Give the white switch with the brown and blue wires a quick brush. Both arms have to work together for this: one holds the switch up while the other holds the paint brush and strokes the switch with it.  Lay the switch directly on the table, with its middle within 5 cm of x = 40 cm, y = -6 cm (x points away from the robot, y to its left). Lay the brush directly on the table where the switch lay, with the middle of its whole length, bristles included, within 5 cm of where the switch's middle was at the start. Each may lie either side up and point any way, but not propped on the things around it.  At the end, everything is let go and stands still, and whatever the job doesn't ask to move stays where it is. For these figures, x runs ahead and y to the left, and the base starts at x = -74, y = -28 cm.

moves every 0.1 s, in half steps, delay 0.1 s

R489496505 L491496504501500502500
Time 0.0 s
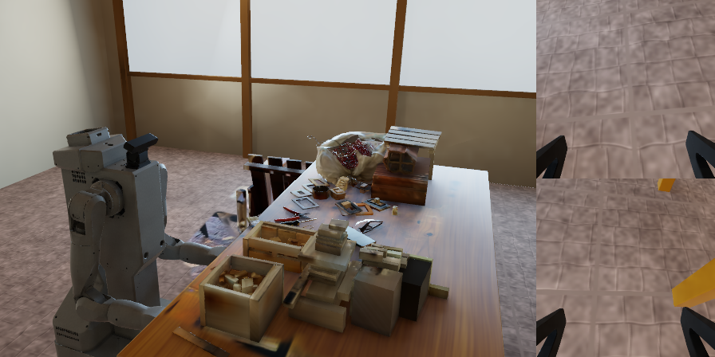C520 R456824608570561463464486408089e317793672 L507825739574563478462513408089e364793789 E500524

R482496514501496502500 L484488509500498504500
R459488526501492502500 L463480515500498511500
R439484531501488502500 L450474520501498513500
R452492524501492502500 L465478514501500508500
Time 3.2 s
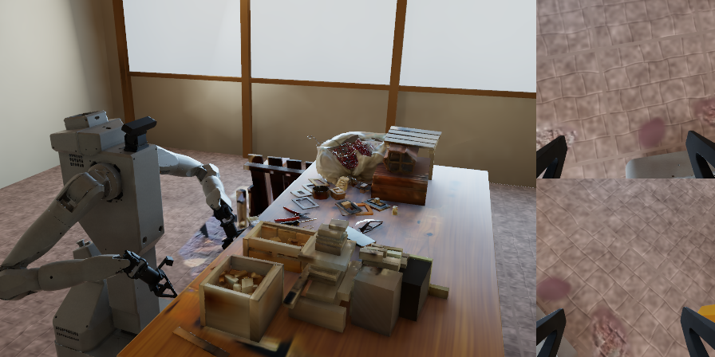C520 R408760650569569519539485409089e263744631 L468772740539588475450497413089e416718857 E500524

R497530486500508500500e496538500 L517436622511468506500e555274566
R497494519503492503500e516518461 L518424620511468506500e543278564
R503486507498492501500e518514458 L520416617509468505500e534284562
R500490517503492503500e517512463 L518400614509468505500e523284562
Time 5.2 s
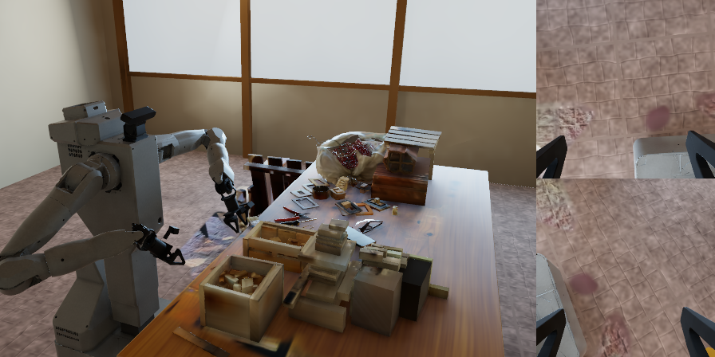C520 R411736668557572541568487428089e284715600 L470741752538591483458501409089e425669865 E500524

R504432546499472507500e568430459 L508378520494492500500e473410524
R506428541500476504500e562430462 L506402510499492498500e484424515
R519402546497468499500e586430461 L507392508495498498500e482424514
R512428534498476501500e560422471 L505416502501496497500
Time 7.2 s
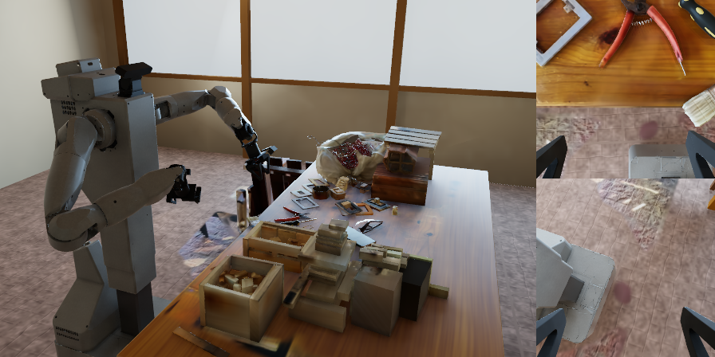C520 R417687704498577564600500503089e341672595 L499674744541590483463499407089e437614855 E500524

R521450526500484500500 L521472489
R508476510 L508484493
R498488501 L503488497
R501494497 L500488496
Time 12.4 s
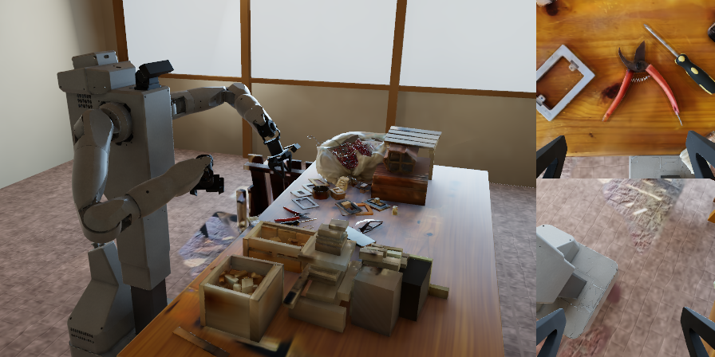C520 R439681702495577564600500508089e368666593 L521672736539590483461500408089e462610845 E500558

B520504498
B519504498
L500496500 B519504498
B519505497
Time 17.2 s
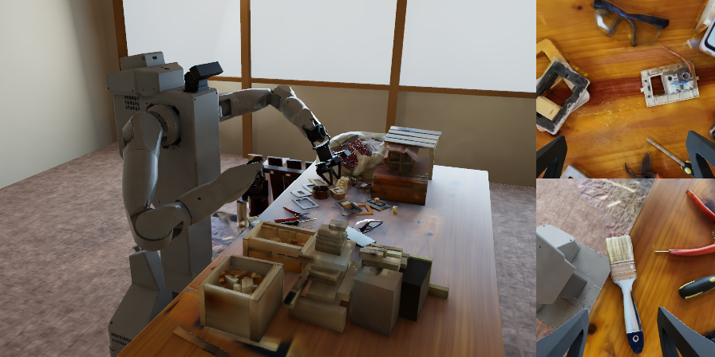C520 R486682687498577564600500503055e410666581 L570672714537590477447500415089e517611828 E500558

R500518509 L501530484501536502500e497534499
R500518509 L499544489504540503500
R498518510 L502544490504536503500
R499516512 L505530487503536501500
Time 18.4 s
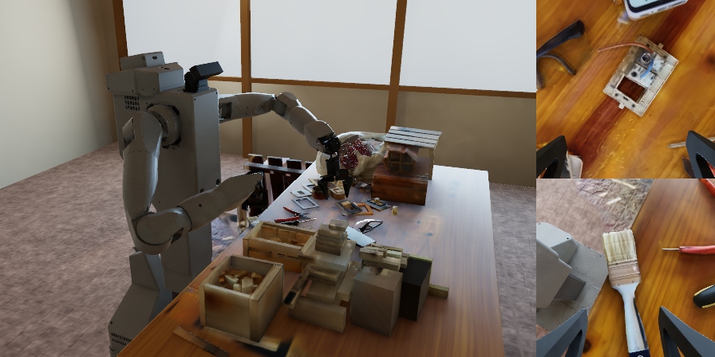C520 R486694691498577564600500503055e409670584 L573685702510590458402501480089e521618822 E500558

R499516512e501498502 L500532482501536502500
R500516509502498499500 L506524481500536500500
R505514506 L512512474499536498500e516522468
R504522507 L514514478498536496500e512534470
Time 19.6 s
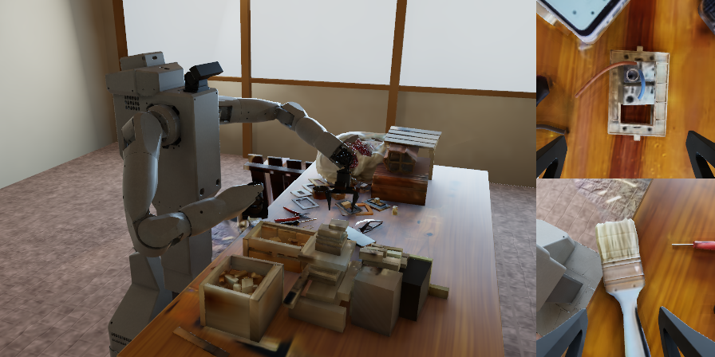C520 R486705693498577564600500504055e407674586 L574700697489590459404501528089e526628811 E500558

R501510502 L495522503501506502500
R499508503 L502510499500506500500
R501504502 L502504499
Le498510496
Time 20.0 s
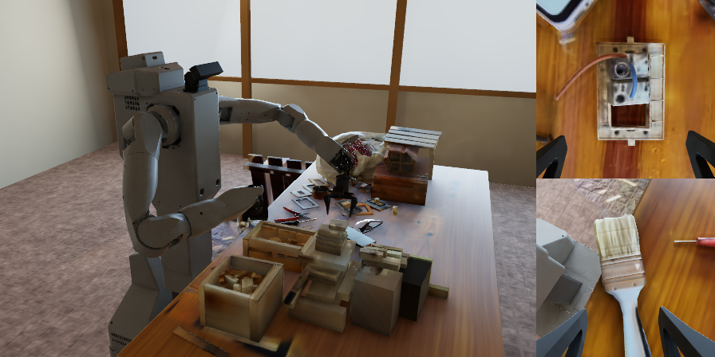C520 R486707693498577564600500504055e407674586 L573704697486590460405500531089e525630810 E500558

Le497508499
hold
L497506504
L499504503
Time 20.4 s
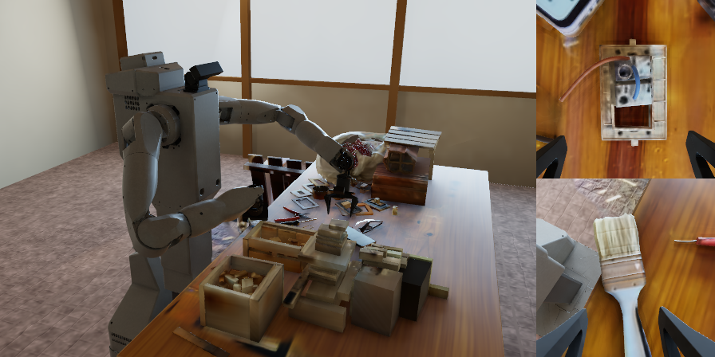C520 R486707693498577564600500504055e407674587 L573704697487590460405500532089e525631810 E500558

L500498500
L499496498
L499496498
hold
hold
hold
hold
hold
hold
L500496500
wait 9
R501500502500496500500 L499502498
R502504504500492500500 L497508499
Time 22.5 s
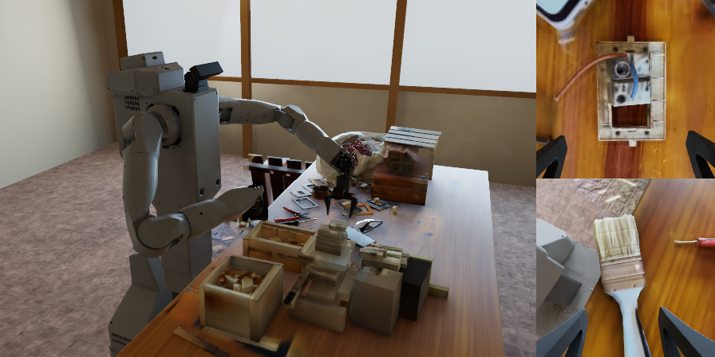C520 R486707694498576564600500504055e407674587 L573704697486591460405500532089e525631810 E500558

R504504503500490500500 L495510498
R505500502500490500500 L495512498
R507498501499490498500 L496512497
R505500502497490499500 L496512497
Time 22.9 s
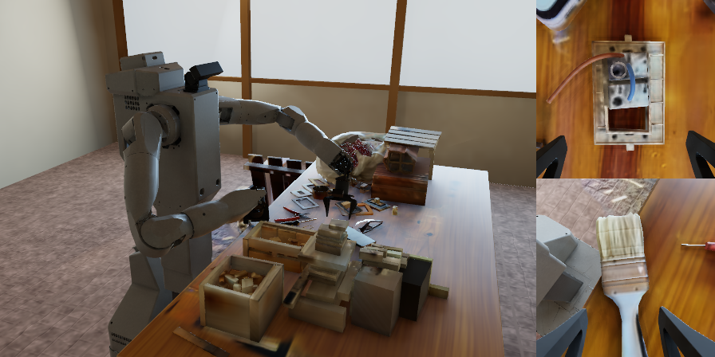C520 R487710695493576564599500511055e409675588 L572706697486591460405500532089e525632809 E500558

R505500502498490501500 L496512497
R508500503500490500500 L495512498
R510498502500490500500 L496512500
R504502500500492500500 L497514499e496512497
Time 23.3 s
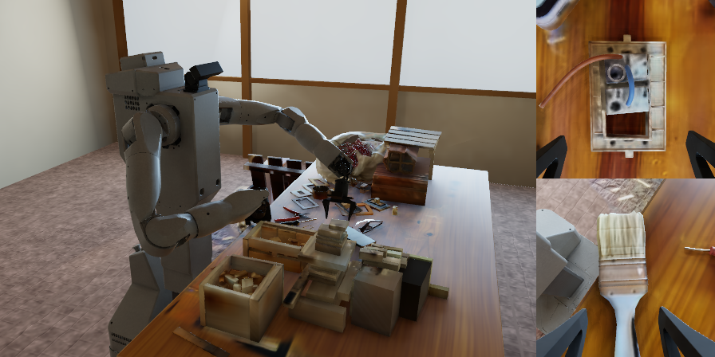C520 R487711695488576563598500518055e412674588 L571709697486591460405500532089e525633809 E500558

R503504501 L497514499e496514497
R502504499 L496516500
R501508497 L497514499
R502508499 L500514500
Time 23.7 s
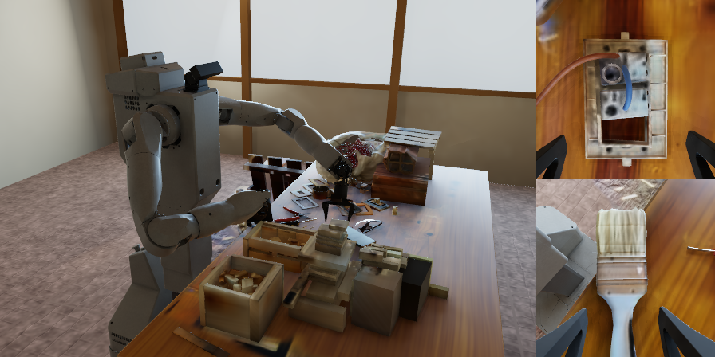C520 R488713695488577563598500519055e413675589 L571711696486590460405499532089e524635809 E500558

R500508500 L501512502
R498510501 L499514503
R498510501 L501516502
R500510500 L500514500
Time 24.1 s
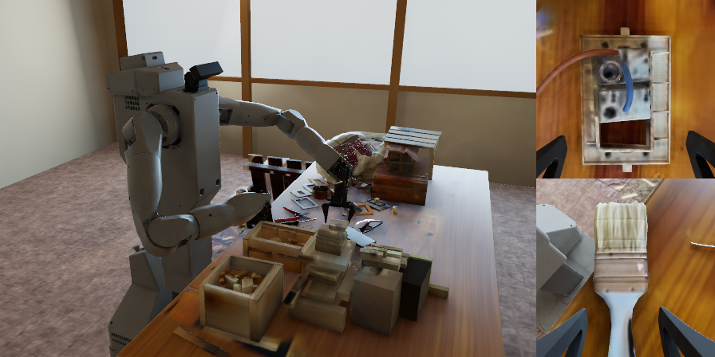C520 R488715695487577563598500520055e413675589 L571714697486590460405499532089e524636808 E500558

R500510500 L499514498
R500512500 L500514500
R500500500 L500500500
L500500500
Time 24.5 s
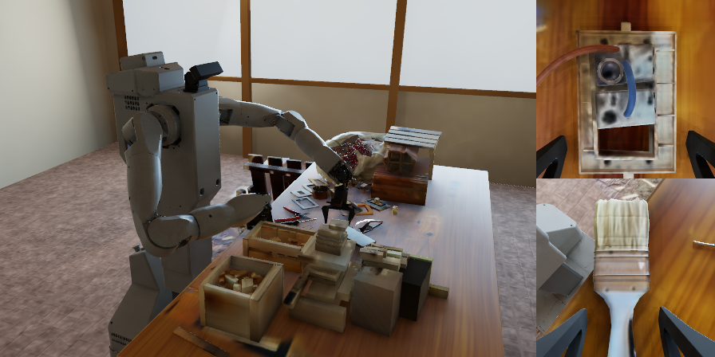C520 R488715695487576563598500520055e413675589 L571716696486590460405499532089e524637808 E500558

hold
R499498498
R499496498
R499496498
R500494500500498500460 L500498500500500500460
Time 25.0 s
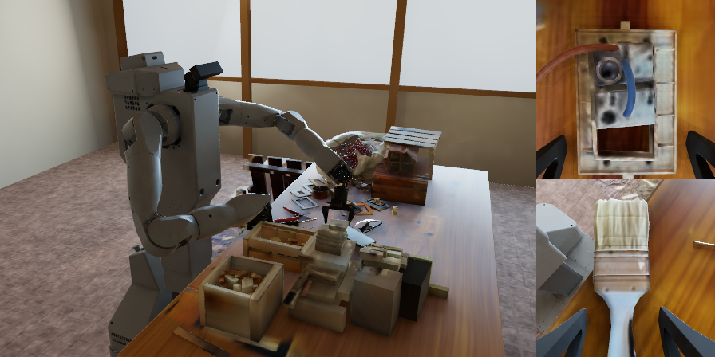C520 R488715695487576563598500520055e413675590 L571716696486590460405499532089e524637808 E500558

R502494499500498500460 L500498500500498500460
R502494499500498500460 L498498501500498500460
R505494497499500498478 L498498501500500500460
R503496496499500498481 L499498503501500502460
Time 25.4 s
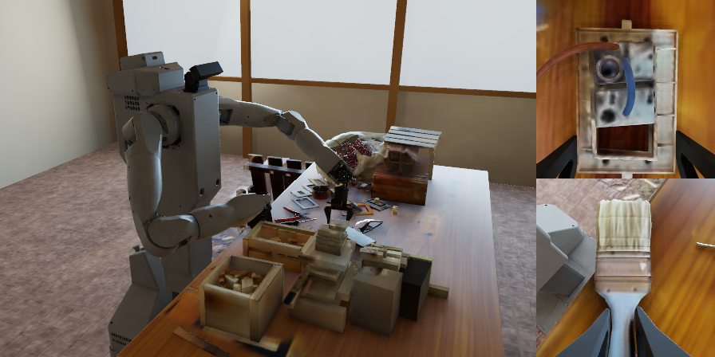C520 R487715695486576563598500521020e413675590 L571716696487590459405500532070e524637808 E500558

R503496496499500498481 L498498501501500502460
R501484497500500500481 L500486500
R499472498 L500474500
R496444502499502498490 L500448504502498499490
R495420503 L503426505
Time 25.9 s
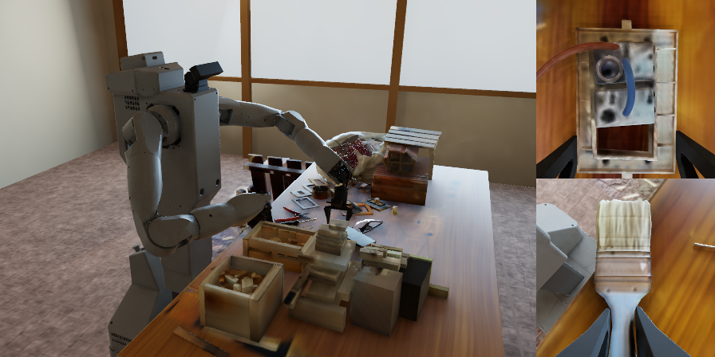C520 R487713696487577563598500520020e414674589 L570715697486591461405498531070e524636809 E500558

R496394502498504496490 L512404510499500494490
R500384496496508495490 L520392515501498488490
R504384494494510496490 L517396521503496488490
R507386492493510495490 L514404524503496488490e491468531
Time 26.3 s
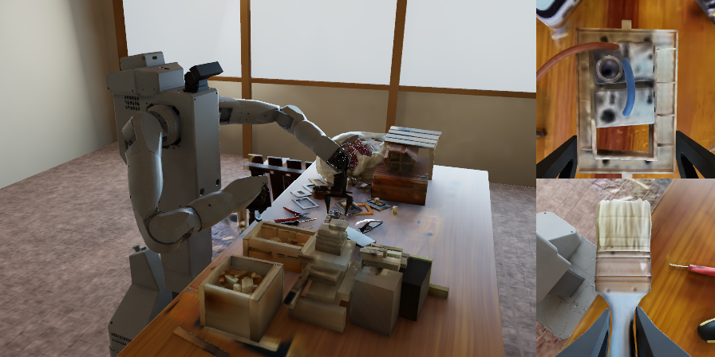C520 R487693696492579561599498515020e417669586 L571698700490592463405502530070e524630813 E500558

R525408483493512495490 L512424521502496490490e490476525
R537426475495510494490 L509444518503496492490
R529456482496506497490 L503472514
R539472474497508499490 L501478506501500497490
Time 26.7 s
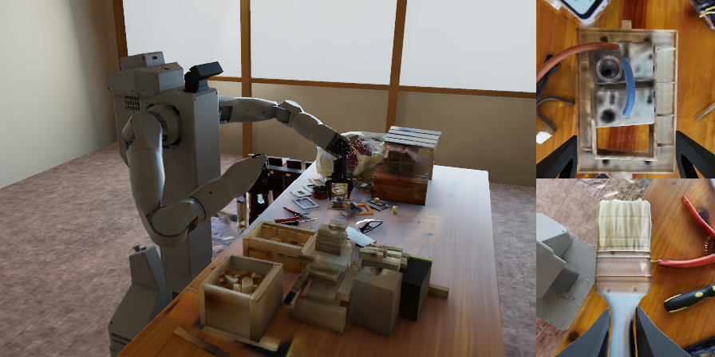C520 R493679692500581558600494507020e422664584 L573688704496594465404506527070e523626817 E500558

R549478467497508499490 L505480502500500496490
R556480464495508498490 L504482503502500495490
R561476461496508495490 L504484503
R562476463496508495490 L504486503500498496490
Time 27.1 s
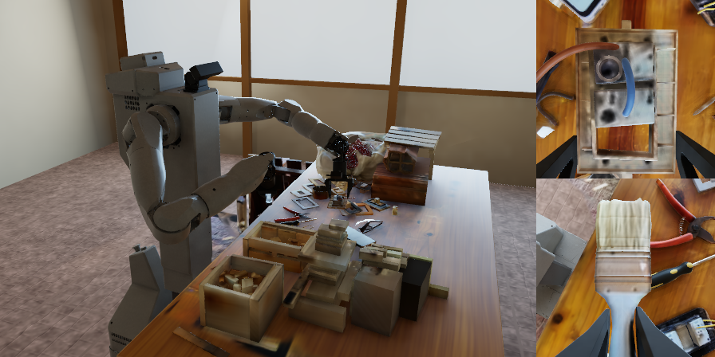C520 R503677685504583555600494501020e425660583 L573687704498594466404508527070e522625817 E500558

R561482461496508497490 L505486502502498495490
R563482460496508497490 L504488503
R564480462496508497490 L504486500500500496490
R564478462496508495490 L503486501500500496490
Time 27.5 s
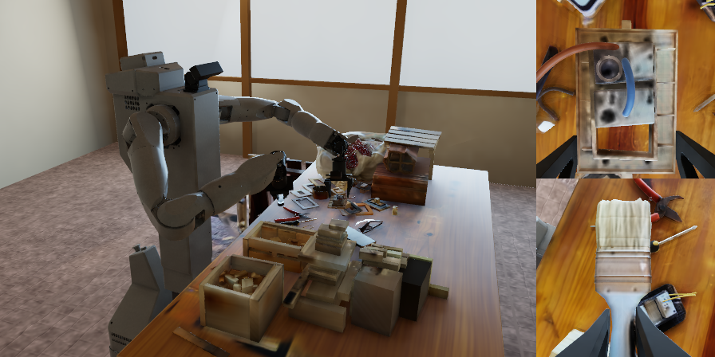C520 R516676677509585552600492495020e429657583 L573687705499594467404509526070e522625818 E500558

R565478464496508495490 L504486503502498495490
R562478463496508497490 L505484502501498493490
R564478462496508497490 L504484500501498493490
R562478463496508495490 L503486501
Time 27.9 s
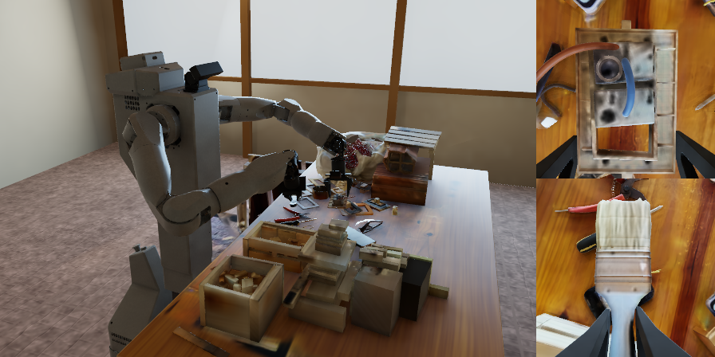C520 R528674669515586549599490488020e434654583 L573686705503595469404511525070e522625818 E500558

R564478462496508495490 L505486502500500496490
R563478465496506497490 L506486504500500496490e502480504
R565478464496508497490 L505486502502498495490e502480504
R565478464496508497490 L507480501
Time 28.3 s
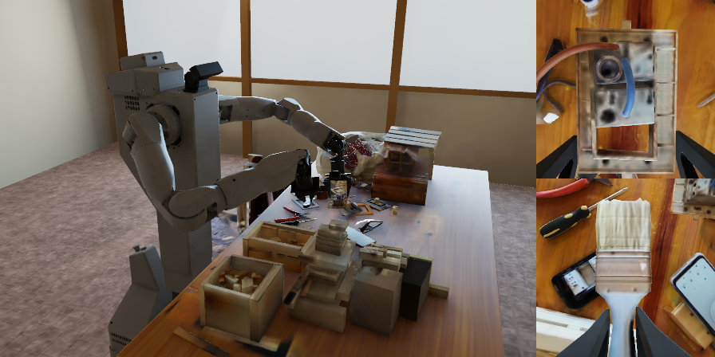C520 R541672661520587545598487483020e439651585 L573688707504596471404512525070e522624819 E500558

R556480468496506497490 L507476496499500494490
R537482480 L505480497
R529484486499502498490 L504484498
R527486487499502498490 L504486500500498496490
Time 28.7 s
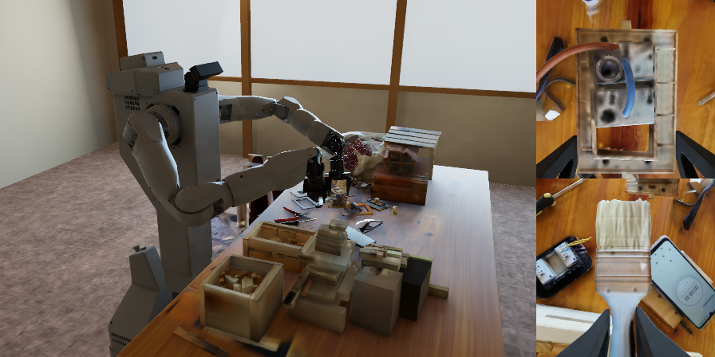C520 R550670656523588542597485479020e443648586 L573686706506595471404513525070e522623819 E500558

R527488487499504498490 L504486500
R523486489 L504488500
R518486491499502498490 L503490501
R515486495 L503494501
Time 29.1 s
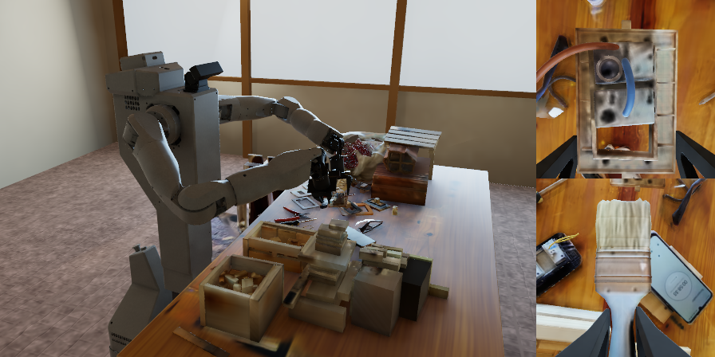C520 R555670653525588540596484477020e445647587 L574685706508595471404515524070e522622819 E500558

R513488496 L501496502
R513488496 L500496500
R513490494500502500490 L500496500
R513488494 L500496500
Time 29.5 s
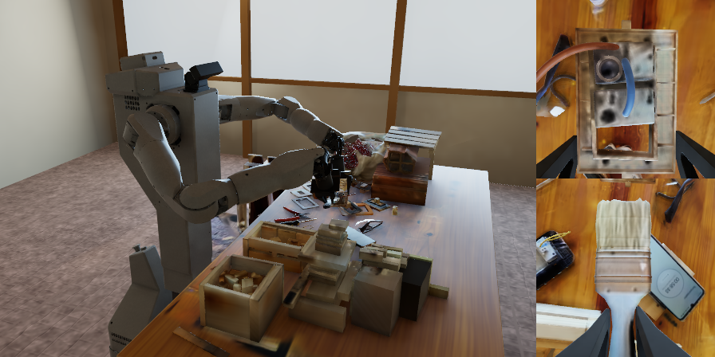C520 R557670651525588540596483476020e446646588 L574685706508595471404515524070e522622819 E500558

R508488498 L500496500
R503488501 L500496500
R499490503 L500496500
R499490503
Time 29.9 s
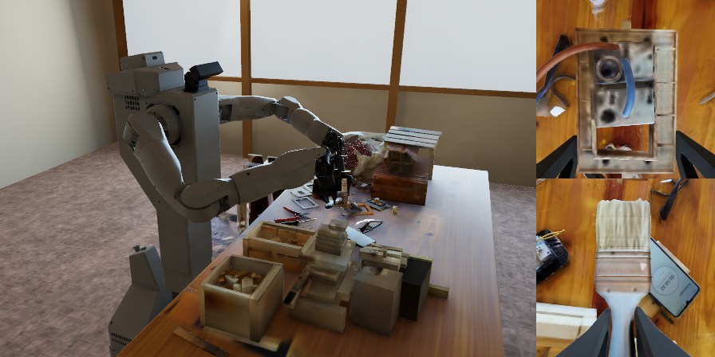C520 R559669650526588539595483475020e448646588 L574685706508595471404515524070e522622819 E500558

R499490503 L500496500
R499492503 L500496500
R499492503 L500496500
R499494503
R500494500
R500496500
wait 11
R500496500
hold
hold
hold
hold
R505500529497500499490 L499498498503498501490
R513502558
R512500561 L500498496501498502490
R515492566
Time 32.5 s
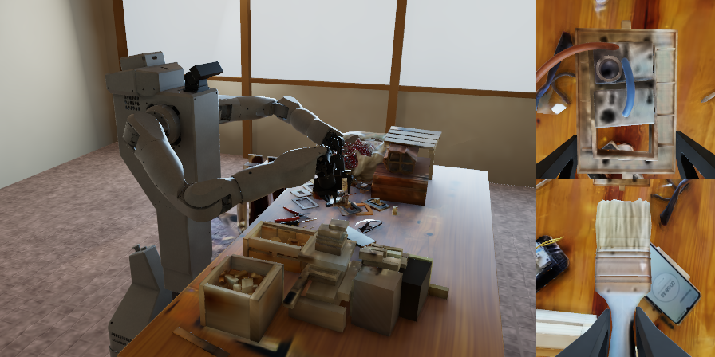C520 R560670659525589539596483476020e451646591 L574684706509596472404516523070e522622819 E500558

R517486563
R521492565
R522500563
R519522544
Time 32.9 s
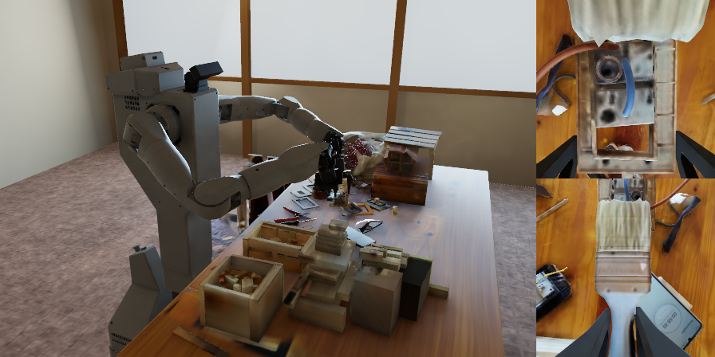C520 R563669670526588539596483476020e456647597 L574684706509596472404516523070e522622819 E500558

R513542522
R508540494
R499536476
R499524467
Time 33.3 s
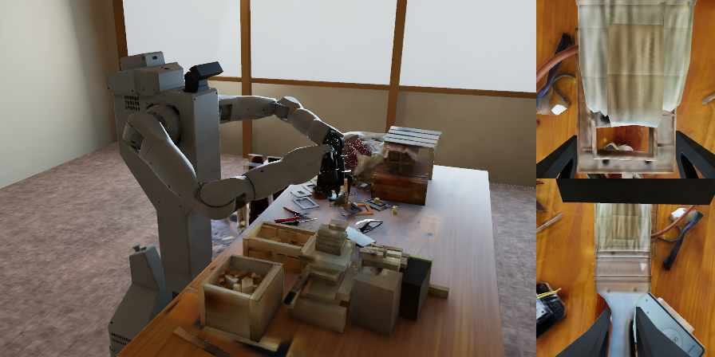C520 R564674674525588540596483478020e458649600 L574685706508596472404515523070e522622819 E500558

R499522462 L500496500
R499524462 L500494500
R498526463 L500494500
R496526455 L500494500
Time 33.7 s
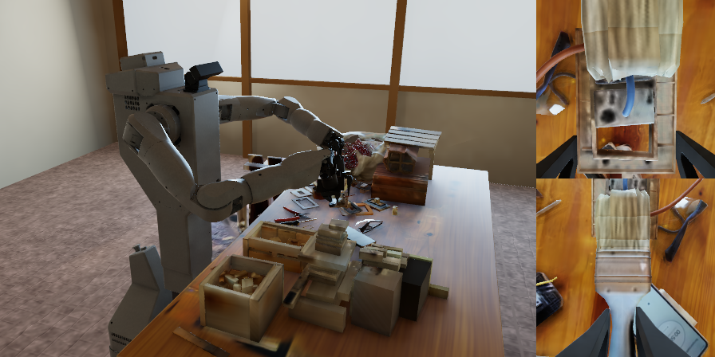C520 R564677669526588540596482478020e455650598 L574685706508596472404515523070e522622819 E500558

R492526446 L500494500
R489490454 L500494500
R486454467 L500496500
R486434480
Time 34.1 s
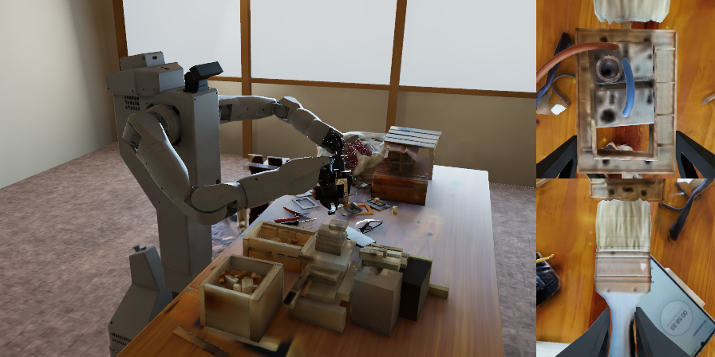C520 R561680661524589539596484477020e452650595 L574685706509596472404515522070e522622818 E500558

R501428515
R509444547
R508468547e526496525
R508494556e527508533
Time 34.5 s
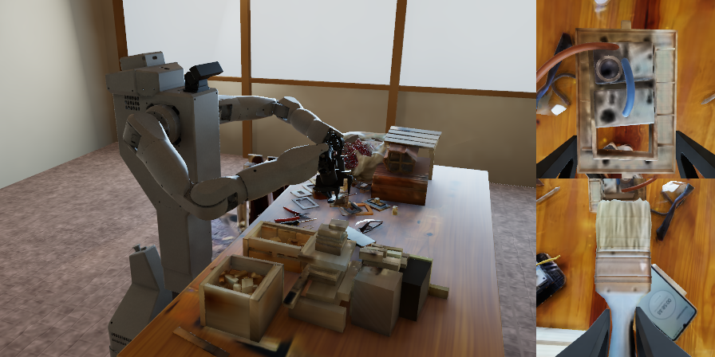C520 R562668665526588539595482476020e454647595 L574685706509596472404515523070e522622818 E500558

R512514556
R515532539
R515544522
R505542497
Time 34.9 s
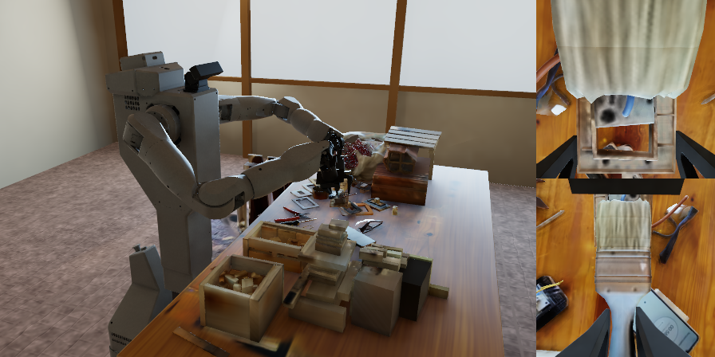C520 R564671674526588539596482477020e458649600 L574685706509596472404515523070e522622818 E500558

R500534482
R498524470 L502496499
R499520462 L502494499
R498524463 L502494499
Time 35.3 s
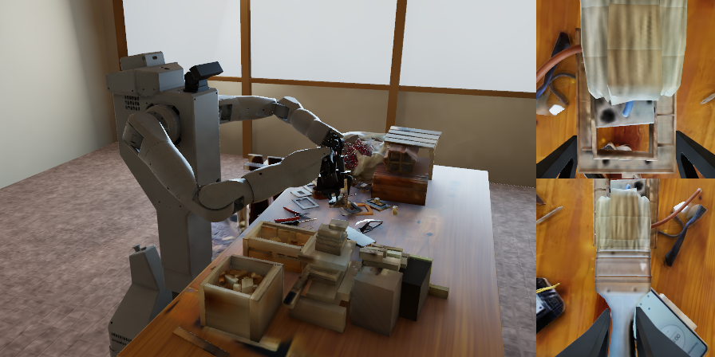C520 R564676672525588540596482478020e457651600 L574685706508596472404515523070e522622818 E500558

R499526462 L500494500
R496526455 L502494499
R492524448 L502494499
R488488452 L499496498
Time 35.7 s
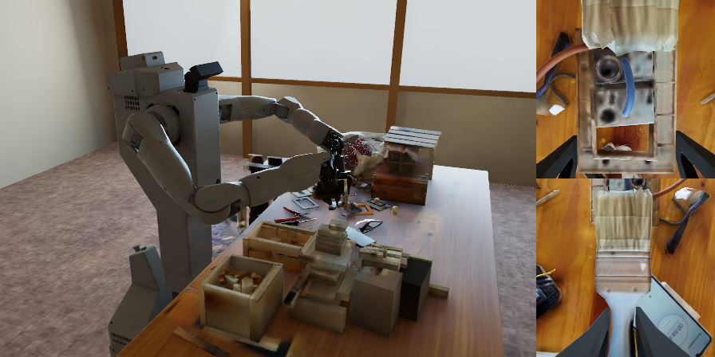C520 R563680665525588540596482478020e454652597 L574685706508596472404515523070e522622818 E500558

R486454467 L500496500
R486434480
R501430515
R509444547
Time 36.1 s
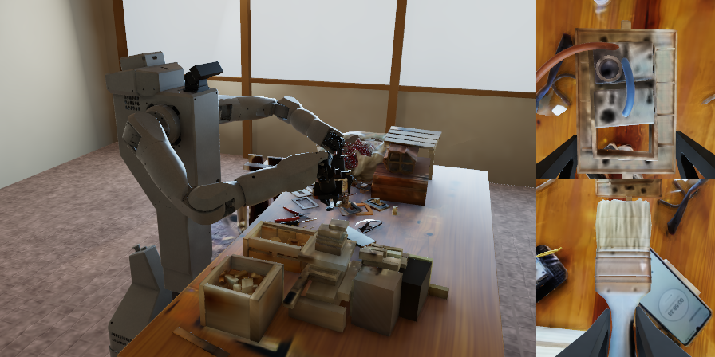C520 R561672659526589538595483475020e452649595 L574684706509596472404515523070e522622818 E500558

R508470547
R508494556
R513508554
R515528539
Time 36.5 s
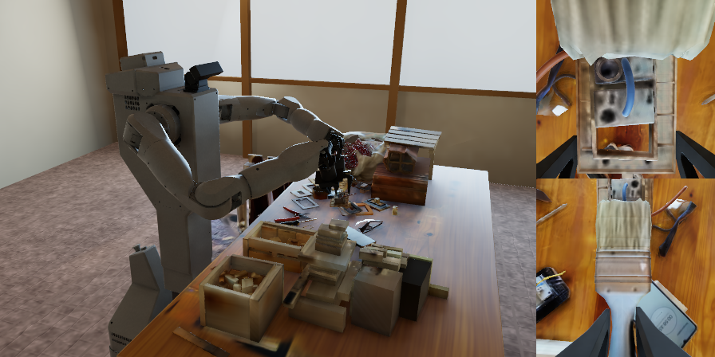C520 R562668670525588539596483477020e456648598 L574684706509596472404515523070e522622818 E500558

R515544517e505528529
R505542497e494528514
R497538486
R497524475 L500496500
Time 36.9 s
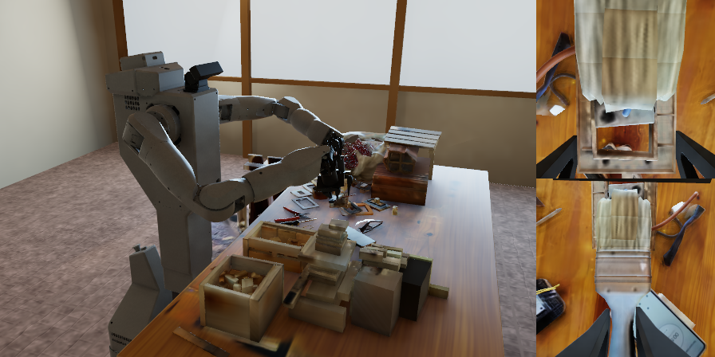C520 R564676674525588540596483478020e457652601 L574685706508596473404514523070e522622818 E500558

R498520468 L501492497
R499522462 L501492497
R499526461 L502496499
R495528453
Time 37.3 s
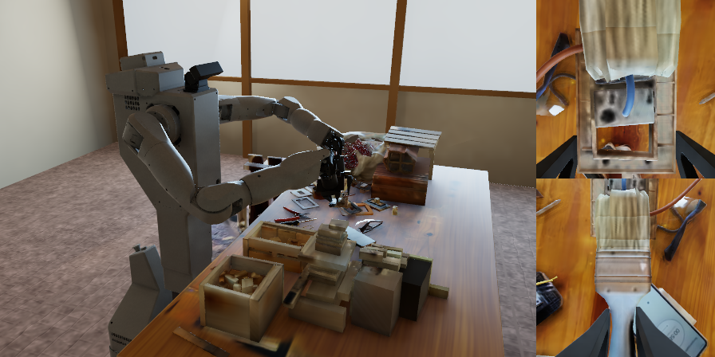C520 R564677669526588540596482478020e455653600 L574685706508596472404515523070e522622818 E500558

R492526448
R489490454
R484454468
R486434480
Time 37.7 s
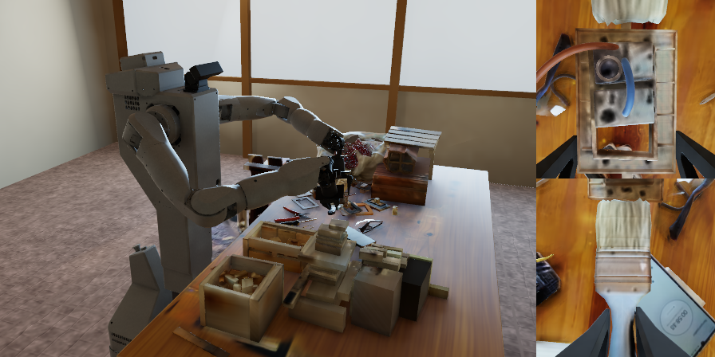C520 R561680661524589539596484477020e452653597 L574684706508596472404515523070e522622818 E500558

R503430514
R510444544
R508470547
R508494556
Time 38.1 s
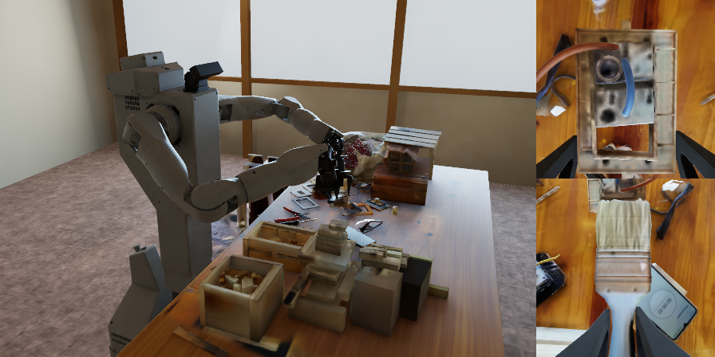C520 R562668665527588539595482476020e454649596 L574684706508596472404515523070e523622818 E500558

R514508556
R515528539
R516544519
R505542497
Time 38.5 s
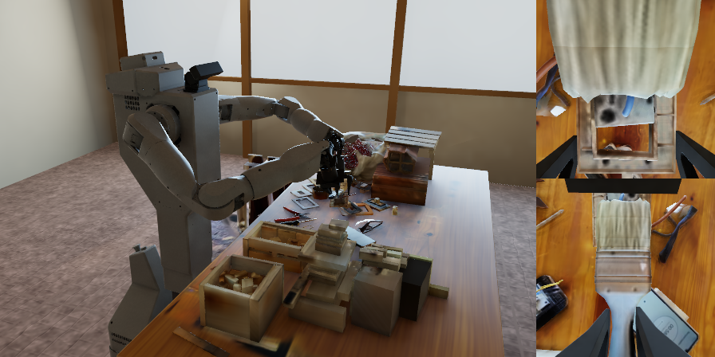C520 R564671674526588539596482477020e458650601 L574685706508596472404515523070e523622818 E500558

R500534482
R498522470e485516496 L500494500
R498520465e481514494 L502494499
R497528466 L502494499
